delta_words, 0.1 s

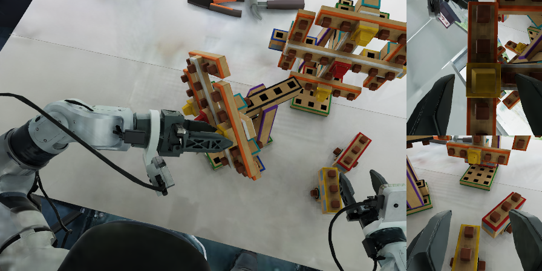R 289 544 141, -6 32 95, 100 1 6, 55. L 24 427 173, 94 34 5, -29 72 63, 55. Camera 687, 0 92 38, 100 0 0

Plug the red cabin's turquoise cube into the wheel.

R right 0 tipaway 0 open 1 L right 4 tipaway 1 open 1
